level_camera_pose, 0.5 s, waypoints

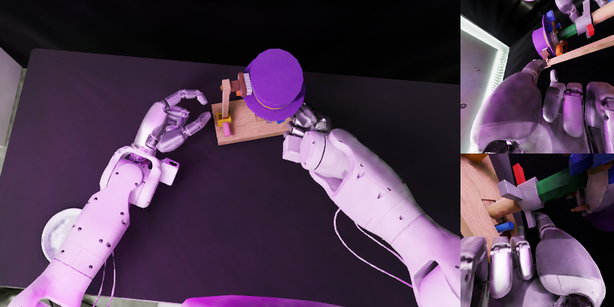R 123 873 366, -73 21 65, -37 -92 -11, 35, tips -49 -73 200, -45 -117 200, -24 -78 97, -4 -79 90, 16 -86 80. L -51 764 299, 97 -8 23, -21 17 96, 21, tips -42 85 193, -41 113 193, -24 82 99, -5 83 92, 16 87 82. Camera 953, 0 97 26, 100 0 0
R531718341427521565463408489035t500500500i500500500m500500500r500500500l500500500 L487691325597492523479517596021t500500500i500500500m500500500r500500500l500500500

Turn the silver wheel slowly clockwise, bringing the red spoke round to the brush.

R533718339428521566463408489037t501499500 L487691325597492523479517596023t500501500i500499500
